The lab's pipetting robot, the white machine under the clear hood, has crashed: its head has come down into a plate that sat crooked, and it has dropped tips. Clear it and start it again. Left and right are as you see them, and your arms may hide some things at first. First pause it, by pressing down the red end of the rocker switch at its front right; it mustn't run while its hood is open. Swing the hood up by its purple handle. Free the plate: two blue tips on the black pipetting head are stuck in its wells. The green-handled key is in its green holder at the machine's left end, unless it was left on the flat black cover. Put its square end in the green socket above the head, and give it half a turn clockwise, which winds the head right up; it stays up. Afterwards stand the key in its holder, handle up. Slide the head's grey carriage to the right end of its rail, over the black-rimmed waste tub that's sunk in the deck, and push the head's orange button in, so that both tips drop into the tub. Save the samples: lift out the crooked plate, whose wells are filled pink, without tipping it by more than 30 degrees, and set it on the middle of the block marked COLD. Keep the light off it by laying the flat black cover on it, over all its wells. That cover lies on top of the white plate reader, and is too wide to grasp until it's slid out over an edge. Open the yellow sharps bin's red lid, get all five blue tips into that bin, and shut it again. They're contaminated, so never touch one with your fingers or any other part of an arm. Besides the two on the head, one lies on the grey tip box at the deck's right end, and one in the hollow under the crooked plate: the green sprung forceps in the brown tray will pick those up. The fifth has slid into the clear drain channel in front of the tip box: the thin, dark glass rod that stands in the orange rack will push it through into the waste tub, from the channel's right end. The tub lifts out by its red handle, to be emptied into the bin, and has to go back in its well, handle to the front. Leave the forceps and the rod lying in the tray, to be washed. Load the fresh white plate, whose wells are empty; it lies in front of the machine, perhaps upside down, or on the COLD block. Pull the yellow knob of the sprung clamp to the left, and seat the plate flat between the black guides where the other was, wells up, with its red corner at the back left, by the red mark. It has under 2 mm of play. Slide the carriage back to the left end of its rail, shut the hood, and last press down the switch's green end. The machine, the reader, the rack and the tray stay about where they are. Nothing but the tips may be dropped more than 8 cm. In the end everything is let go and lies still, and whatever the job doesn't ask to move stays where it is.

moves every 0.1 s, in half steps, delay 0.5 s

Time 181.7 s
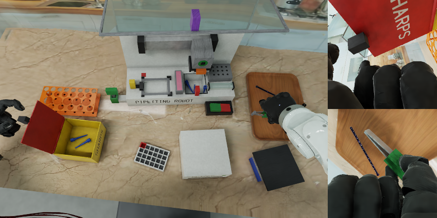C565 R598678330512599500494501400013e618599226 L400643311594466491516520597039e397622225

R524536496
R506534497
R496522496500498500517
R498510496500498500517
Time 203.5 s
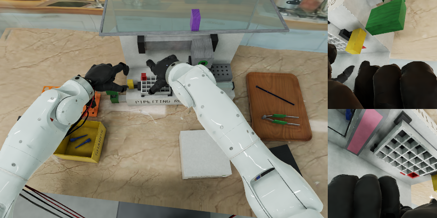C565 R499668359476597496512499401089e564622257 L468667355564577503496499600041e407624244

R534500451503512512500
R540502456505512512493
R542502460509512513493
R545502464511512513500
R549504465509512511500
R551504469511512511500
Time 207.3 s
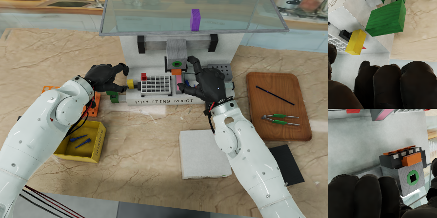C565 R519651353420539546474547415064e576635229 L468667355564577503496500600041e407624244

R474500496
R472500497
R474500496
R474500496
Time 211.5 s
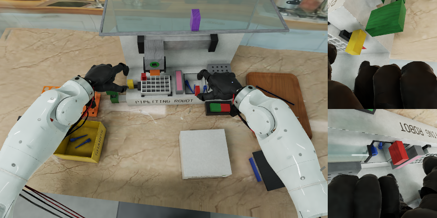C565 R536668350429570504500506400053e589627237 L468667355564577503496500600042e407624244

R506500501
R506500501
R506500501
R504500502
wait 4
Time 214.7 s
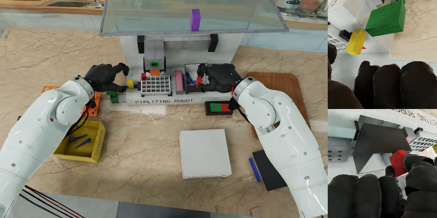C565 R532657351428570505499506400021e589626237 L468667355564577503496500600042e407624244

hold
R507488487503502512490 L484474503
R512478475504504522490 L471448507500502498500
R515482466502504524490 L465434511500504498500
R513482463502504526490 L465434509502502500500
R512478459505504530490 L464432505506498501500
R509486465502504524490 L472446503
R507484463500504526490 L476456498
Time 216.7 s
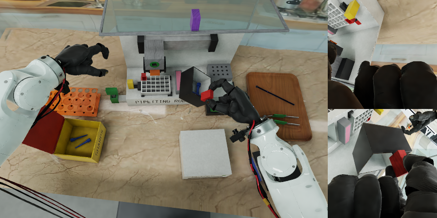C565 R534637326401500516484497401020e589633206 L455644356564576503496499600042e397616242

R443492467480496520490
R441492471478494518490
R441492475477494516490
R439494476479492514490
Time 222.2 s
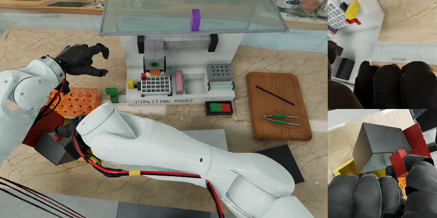C565 R433644300402518494484405472020e550616263 L455644356564576503496500600042e397616242

R524514524472516525490
R526516524472516525490e529512487
R526514522472516527490e529512485
R530520519476514524490
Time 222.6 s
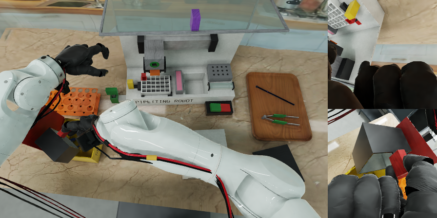C565 R436647304400501502499400493020e555618261 L455644356564576503496500600042e397616242

R528520515476514526490
R526520516475516529490
R525522514475516529490
R525524510478514526490
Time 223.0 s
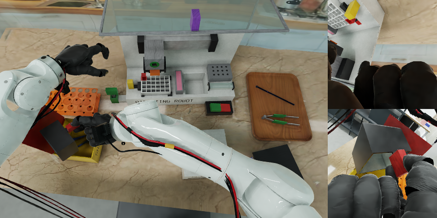C565 R439649307402485512516402510020e559621258 L455644356564576503496500600042e397616242

R519518508486510517490
R515516507489510513490
R513510507490510517490
R515514505488508517490
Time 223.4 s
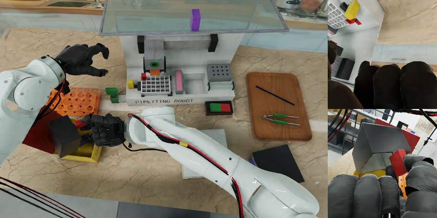C565 R444652310410467527540412525020e563625253 L455644356564576503496500600042e397616242

R515516505487508515490
R513514505488510517490
R510512503489508515490
R504508502495504507490
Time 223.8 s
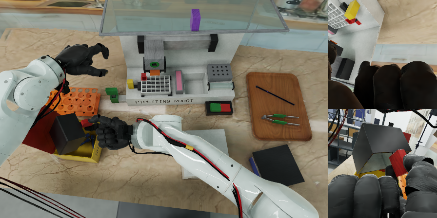C565 R447655311417458536553420529020e563629249 L455644356564576503496500600042e397616242

R502500504
R500496504
R502498504
R502498504
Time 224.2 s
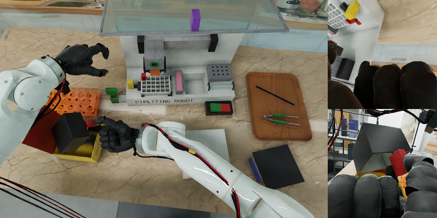C565 R449657311423453543562428532020e563630246 L455644356564576503496500600042e397616242

R502498504
R500498502
hold
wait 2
R520490500511500491490 L483502486494496501507
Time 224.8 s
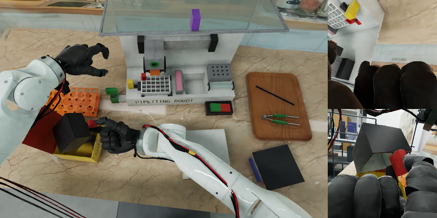C565 R449658311424453544563430533020e563631245 L455644356564576503496500600042e397616242

R540482500522500480490 L463502473488494503507
R552476501530500473490 L451502468488494503500
R552474501530500473490 L449500471490494501500
R552474501530500475490 L447500471490494501500
R552476501530502475490 L447498473492494501500
R552476501530502475490 L447498473494496501500
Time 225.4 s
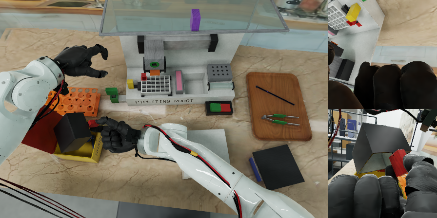C565 R453656311421455541558423527020e567630245 L452645353564577501494504600047e395615240

R550476501530500475490 L447498473494498501500
R553476505530502475490 L447496473494498499508
R553476505532502477490 L447496475494496499508
R551478505532502477490 L445498475
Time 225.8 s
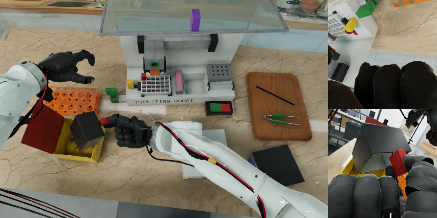C565 R462652312414461534544411511020e578628244 L443644348564576498491510599048e390611235

R551480507530502475490 L447496473498498500500
R551478507530502475490 L445496473496498498500
R553480507530502475490e535480487 L445498473
R553482509530500475490e533480487 L443500475498498498500
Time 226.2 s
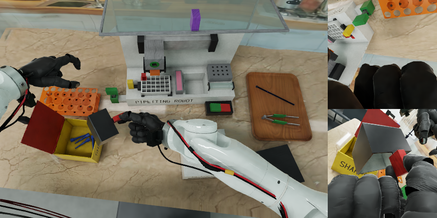C565 R474647313408471527526404487020e588623243 L432643342566575496488515598054e385605229

R553482511530502477490 L445500475498498496500
R554484515530502477490 L443500475498498496508
R551484513530500475490 L443500475498498498508
R552486515530500475490 L445502473496498496500
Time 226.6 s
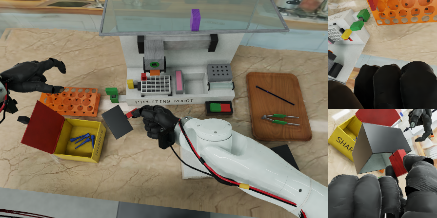C565 R484643315404482524509407465020e596618242 L422641337567574495488517598055e382600224

R552486515530500475490 L447502473
R552490517530500475490 L445504473498500496500
R550490517530498475490 L447504471
R550494519528498475490 L449510471496498496500
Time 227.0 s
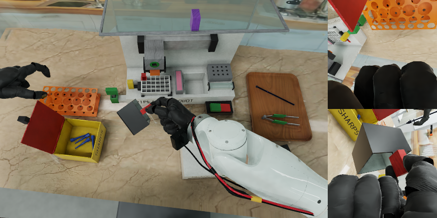C565 R494639318403494522493416446020e603613240 L412640332569572495489518598062e380597219

R550494521528498477490 L453512468495498494500
R550498521528496475490 L457520466494498497500
R552502523528494473490 L460528464492498497500
R551506529528494475490 L475536464490498497500
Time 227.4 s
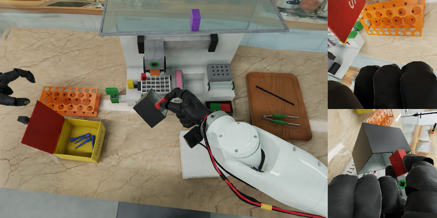C565 R504637322402506521480433429020e608607238 L402640326571570493490520598062e380596216

R551508531528494475490 L485542467488498499500
R549514532526494473490 L494526480492498499500
R549516534526492473490 L497510492
R546522536524490476490
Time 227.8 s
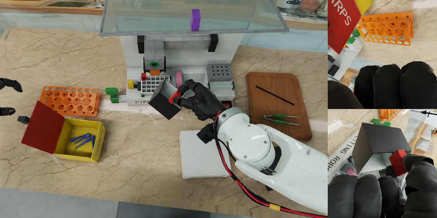C565 R512635325404517520474451417020e612603237 L394643320572568490491524597062e380597214

R544526538522490476490
R540530538520488476490
R532532539518486478490
R528536540516486480490
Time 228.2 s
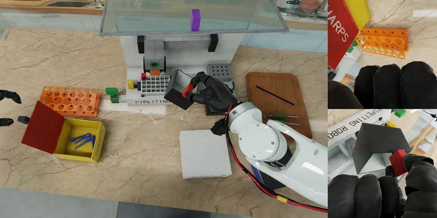C565 R521637331407530519472474407020e614599236 L392649315573567487490530595062e381597212

R524538538516486482490
R514524525509492491490e487514511
R512524521505494493490
R508526521507490491490
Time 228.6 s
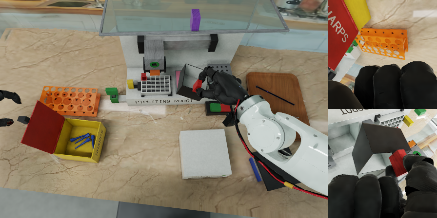C565 R529642339411543517479494402020e614598238 L392649315573567487490530595062e381597212

R510528523505492491490
R505516514503496494490
R503512512504496496490
R503512510504494496490
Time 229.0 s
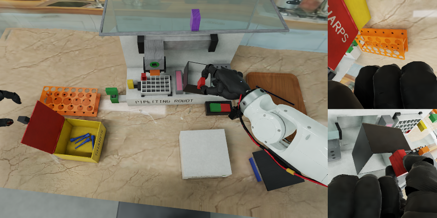C565 R533648345414550512489505401020e611599242 L392649315573567487490530595062e381597212

R505514512504496496490
R503512512504496496490
R501512510
R503510510502496498490
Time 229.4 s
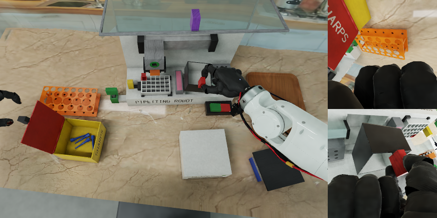C565 R534653348416554510494509401020e608601245 L392649315573567487490530595062e381597212

R503510508504496498490
R503506508
hold
hold
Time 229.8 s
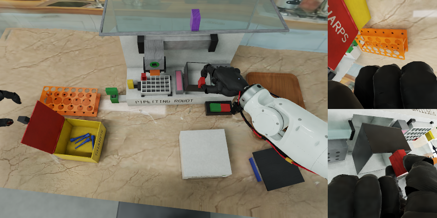C565 R534655350417556508497510401020e606602247 L392649315573567487490530595062e381597212

hold
hold
R500504500500498498490
R500510500
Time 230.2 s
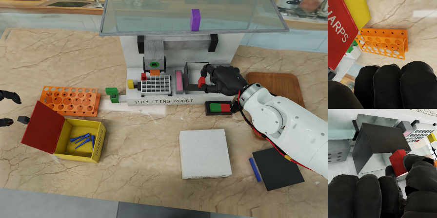C565 R535657351418556508499512401020e605602248 L392649315573567487490530595062e381597212

R500512502
R500514500
R502516498
R502514496
R505510493
R507506489
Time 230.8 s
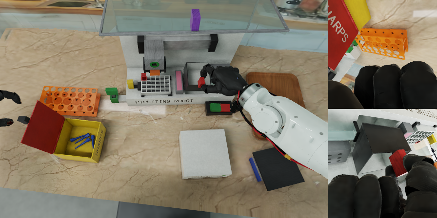C565 R535658351418557507500512401020e604603249 L392649315573567487490530595062e381597212

R505508493493500495490
R502508498489502491490
R497504506489502489490
R495506507489500487490
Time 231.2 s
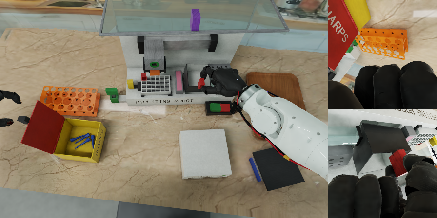C565 R535660351418557507500512401020e604603249 L392649315573567487490530595062e381597212

R496506504493500491490
R498508502
R500514502
R500514502
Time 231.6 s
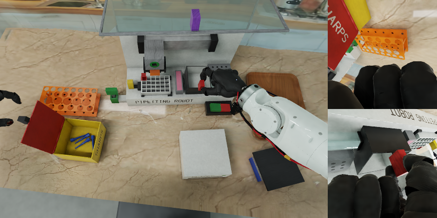C565 R535661351421561504500506400020e604602249 L392649315573567487490530595062e381597212

R498516500
R498518500
R500516500
R500516500
